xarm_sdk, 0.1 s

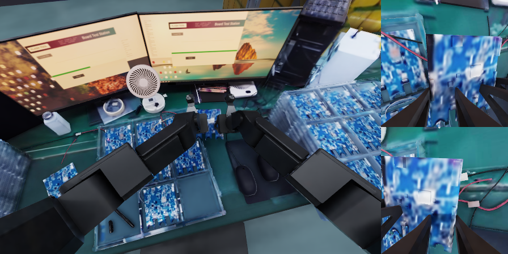R 571 -93 88, 37 34 -86, 20 -94 -28, 33. L 569 -7 94, 43 -26 -86, -2 -96 28, 33. Base. Camera 216 25 677, 51 0 -86, 1 -100 0
right.set_servo_cartesian([570.9, -93.1, 88.4, -162.2, -24.7, 4.3])
right.set_gripper_position(280)
left.set_servo_cartesian([568.5, -6.9, 93.9, 161.8, -24.9, 6.8])
left.set_gripper_position(279)
base.move(0.0, 0.0, 0.0)

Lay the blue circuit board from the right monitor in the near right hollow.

right.set_servo_cartesian([570.9, -93.3, 88.4, -162.2, -24.7, 4.3])
right.set_gripper_position(274)
left.set_servo_cartesian([568.5, -7.2, 94.0, 161.8, -24.9, 6.8])
left.set_gripper_position(275)
base.move(-9.7, -1.4, 0.3)
